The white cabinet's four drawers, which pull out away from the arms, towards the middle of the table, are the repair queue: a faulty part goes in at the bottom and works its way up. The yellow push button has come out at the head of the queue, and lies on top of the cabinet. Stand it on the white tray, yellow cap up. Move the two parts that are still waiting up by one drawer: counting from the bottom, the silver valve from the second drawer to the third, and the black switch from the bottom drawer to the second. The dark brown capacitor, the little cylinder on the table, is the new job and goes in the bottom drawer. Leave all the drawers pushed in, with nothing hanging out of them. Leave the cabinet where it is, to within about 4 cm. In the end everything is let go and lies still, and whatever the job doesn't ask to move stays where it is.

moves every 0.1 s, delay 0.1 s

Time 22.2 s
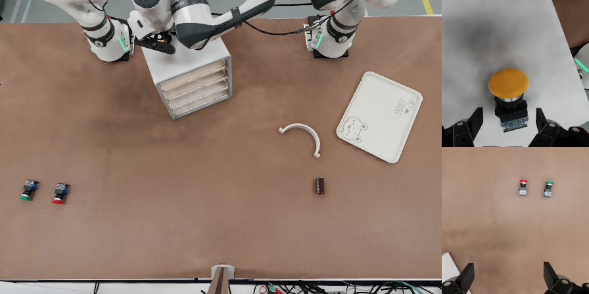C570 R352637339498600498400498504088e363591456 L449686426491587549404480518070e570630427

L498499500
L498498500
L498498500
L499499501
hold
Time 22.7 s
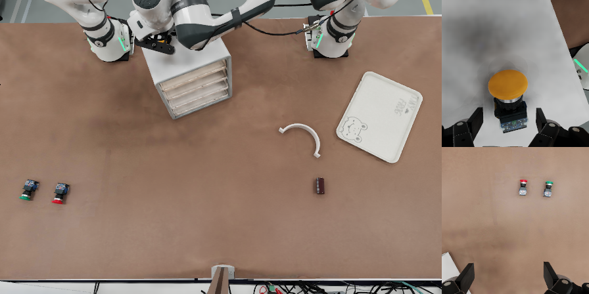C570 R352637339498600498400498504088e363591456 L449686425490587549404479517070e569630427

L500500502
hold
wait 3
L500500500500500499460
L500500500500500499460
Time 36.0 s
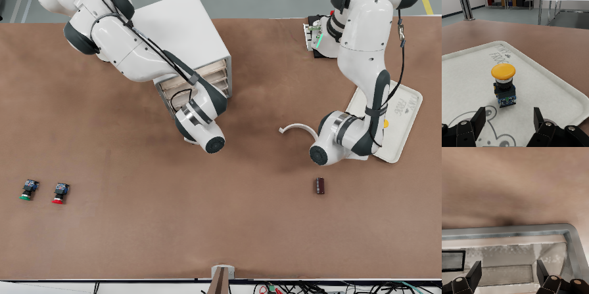C570 R461749391466557575408498460073e409648403 L644747351578549539542504409065e598627407

R501507511 L480453496507512509500
R501506509 L483460496508514510500
R502506506 L484466495509517511500
R503508504 L484473493510520512500
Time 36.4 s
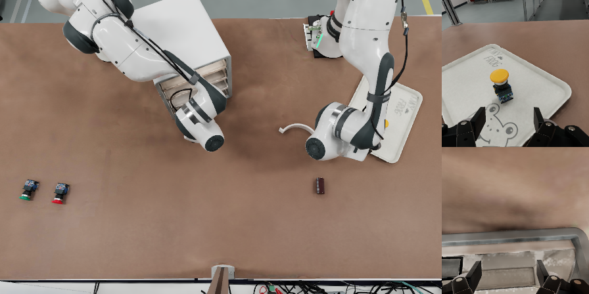C570 R461752393466557575408498460073e408647404 L636737345577555532529515405065e598620412

R503510503 L483477490510522513500
R503511502 L485481489509523513500
R503512502 L486483488509523513500
R505512498 L490485490508521511500
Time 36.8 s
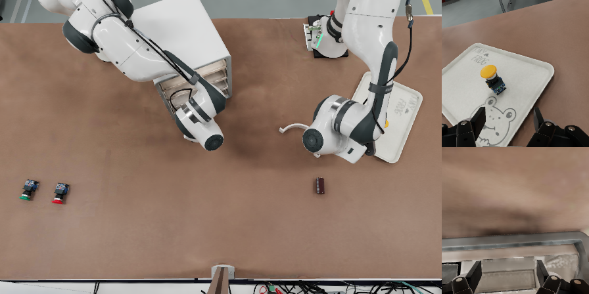C570 R460754394466557575408497460073e408647404 L629734340574564523506527404065e600616415

R507511495500501497500 L494486492507518510500
R511511487499501496500 L494488492507519510500
R514512481497501496500 L492489490508521512500
R518512471494500494500 L490490488509522513500
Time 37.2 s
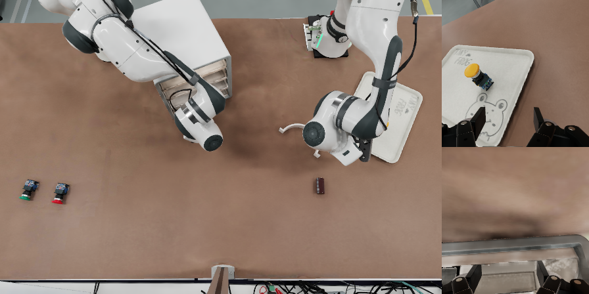C570 R460755394467558574408497461073e408647404 L624735335569571515484534407065e602613417

R521512464491500493500 L489490488509523513500
R523513458487499492500 L488490488509522514500
R524515454484499491500 L487491489509522514500
R523515452482498491500 L486491490510522515500
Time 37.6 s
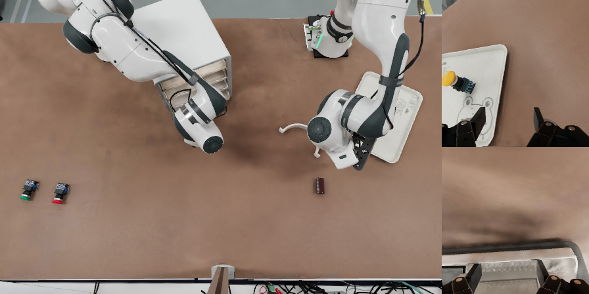C570 R464755386471565570407498463073e408647404 L619736328561579507459538417065e605612417

R522513451481497491500 L485492491510521515500
R520511451481497491500 L484492491510521515500
R519509452481497492500 L483492489510521515500
R518508452481497492500 L483492487510521515500
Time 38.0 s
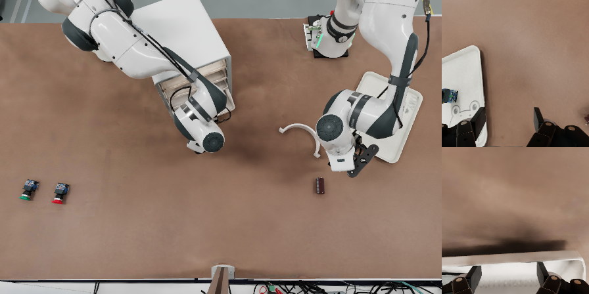C570 R470756374477578558407499464073e409646405 L614737323549587502436538433065e608611417

R518508453481496492500 L482491486510521515500
R517507454481496492500 L482492484510521515500
R517507455481496492500 L482494483510521515500
R514501462483496493500 L482497482510521514500
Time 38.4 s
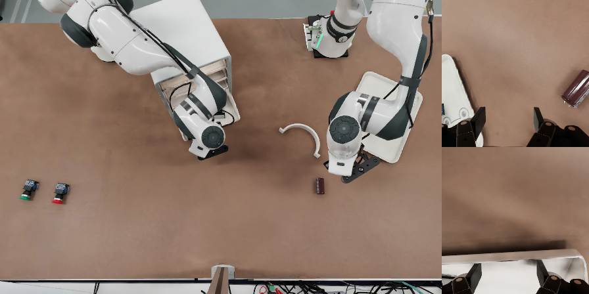C570 R476757361483589543407499464073e409643406 L609737318535594502418532454065e611612415

R511495468486496494500 L481499480510521514500
R505480482490496496500 L481501480510521514500
R500467493493497497500 L481501480510520514500
R497469498495497499500 L486499485508515510500
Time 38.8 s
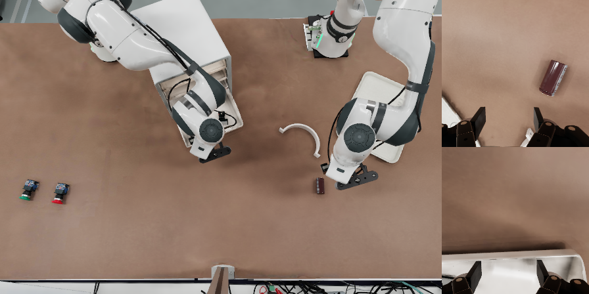C570 R480754354488594532407500464073e408640407 L603738313522597504406522476065e614615412

R493466505496497499500 L488497488508513509500
R492468509496497499500 L489495491507511507500
R491471511496498499500 L489493493507510507500
R492474511497498499500 L491493495506508506500
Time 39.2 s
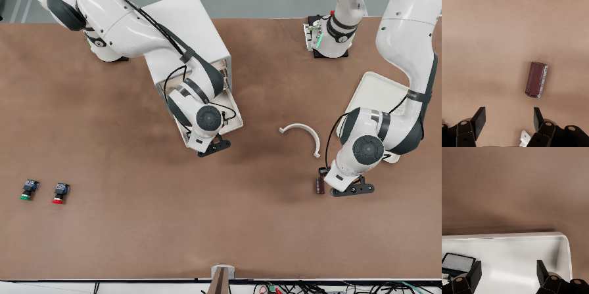C570 R479744355488595528407500462073e406631411 L600740308514599508402515491065e616619407

R493478510497499499500 L493492496506507505500
R496485507 L495492498505505504500
R498491505 L493492497505506505500
R500495503 L492492496505507506500
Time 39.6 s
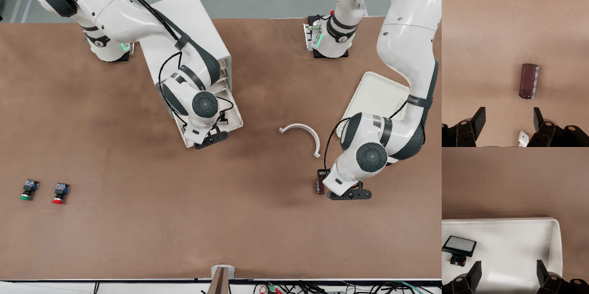C570 R477736357488596526408499461073e403624415 L598741306511599510401511498065e617622405

R501497502 L492492496506508507500
R502497501499500498500 L492493495506508507500
R503496501 L492493495506508507500
R503496500 L494493496505506505500
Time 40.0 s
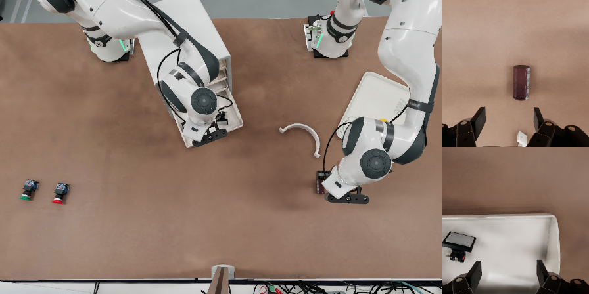C570 R476735358488596525408498461073e403622416 L596741305506599513400505506065e618624402

R503497500 L494492497505505504500
R503498500 L494491498504505504500
R504500499 L495490499504503503500
R504500499 L497490501503502503500
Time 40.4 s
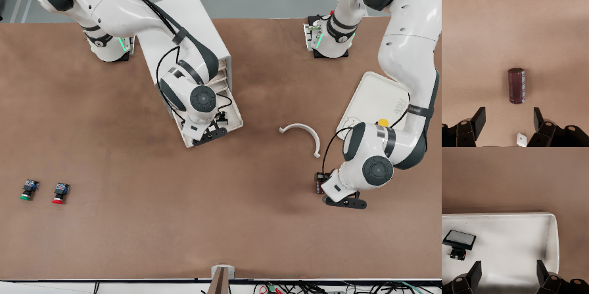C570 R475734359488596525408498461073e402621417 L595742303504599515401502511065e618627400

R504500499 L498489502503501502500
R504500499 L499489503502501502500
R503500500 L499489504502501502500
R502500500 L500490503
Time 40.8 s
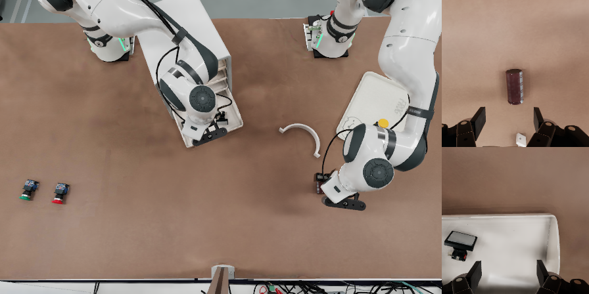C570 R476734358489596524408499461073e402621416 L594741303503599516401501512065e618628400

L501492503
L501495503
L500497503
L500498503
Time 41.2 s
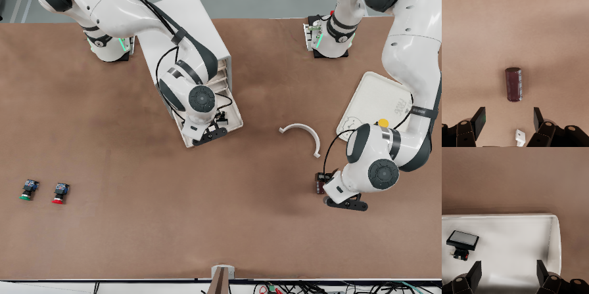C570 R476734358490596525408500461073e402621416 L594740303501598517401499513065e620628399

L500498503
L501498502
L502499502
L502500502
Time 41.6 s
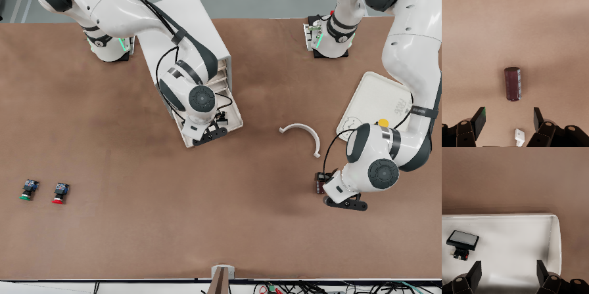C570 R476734359490596525408500461073e402621416 L594739303501598517401499513065e620628400

L501501502
L501501502
L501501502
hold
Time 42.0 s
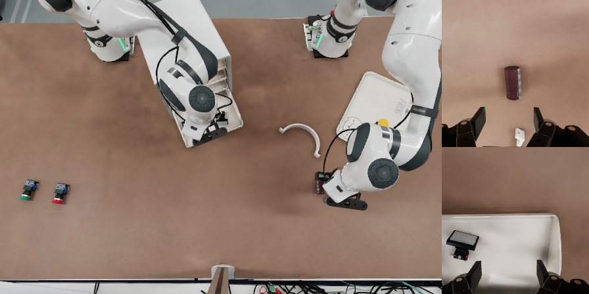C570 R476734359490596525408500461073e402621416 L594739303501598518401499513065e620628400

hold
hold
L501500498
L501501498
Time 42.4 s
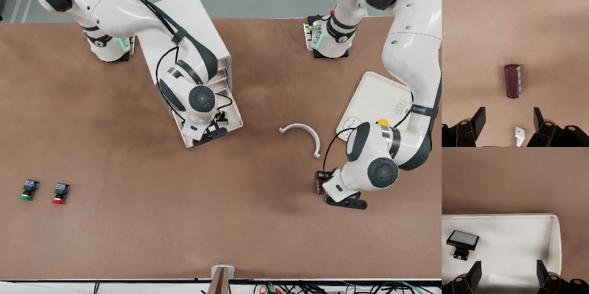C570 R476734359489596525408500461073e402621416 L594739304502598518401499513065e620627400

L501501498
L501501498
L501501498
hold
hold
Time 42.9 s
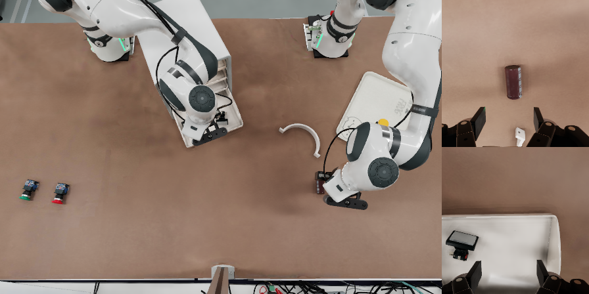C570 R476734358489596525408500461073e402621416 L594739304502598517401499513065e620627400

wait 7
R513505507498506500500 L499515498
R526509514496512501500 L499529497500499500500
R531512518495514501500 L498537497
R536514524495515502500 L497547496
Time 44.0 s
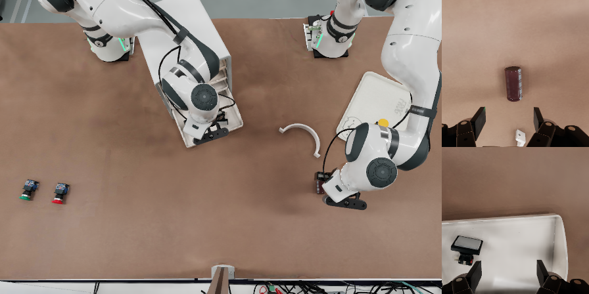C570 R480735360491597523405499468073e403621417 L594742303502599517401499513065e619628399

R536515524495517502500 L497552495
R531513520495516502500 L497548494
R525517515495514502500 L497538493500498499500
R520519510496512502500 L498526492
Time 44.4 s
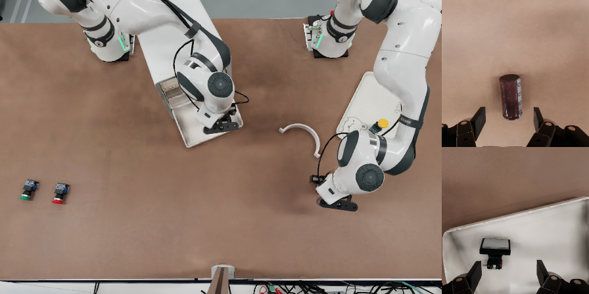C570 R492740368493598519401496484073e408623419 L594755304501598518401499513065e619634396

R512516504497508502500 L498515491
R505519500498505501500 L498507491
R502518496498503501500 L499503492
R500518494 L499502493
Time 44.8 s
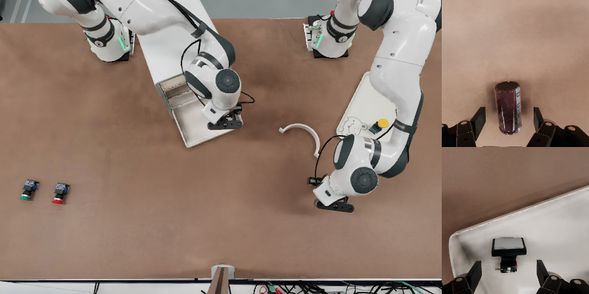C570 R496745371493598518400495492073e411626420 L593760303502598518401499512065e618637395

R499517495 L500503494
R500514496 L500504494
R500511496 L499504495
R500509496 L499504497
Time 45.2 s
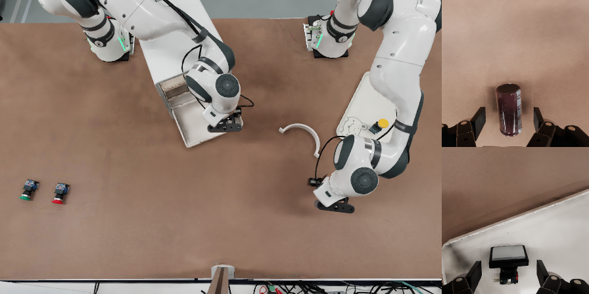C570 R496751371493598517400494494073e412628419 L593760302502599517401500512065e618638394

R501509496 L499503499
R501509496
R501507496
R501505496 L500497501
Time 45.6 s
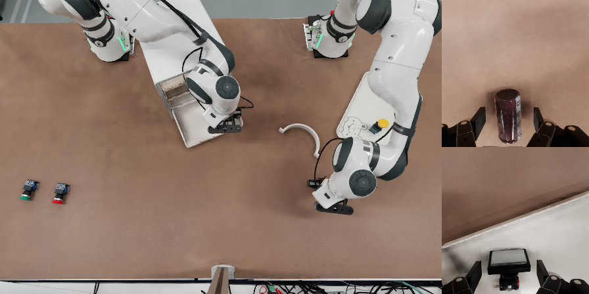C570 R496753371493598517400494494073e413629418 L593761301502599517401500511065e618639394

R500502495 L500497501
R500500495 L500498501
R501499496 L500499502
R501499498 L500499502
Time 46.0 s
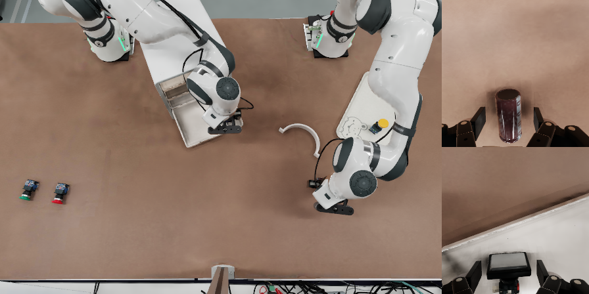C570 R496754370493598517400494494073e414630418 L593761301502598517401500511065e618639394

L500499502
L500499502
L500499502
L500499502
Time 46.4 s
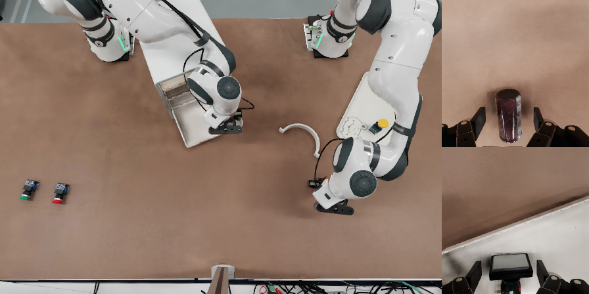C570 R497754370493598516400494494073e414630419 L593761301502598517401500511065e618639394

L500499502
L500499502
L500499502
L500499502
L500499502
L500499502
L500499502
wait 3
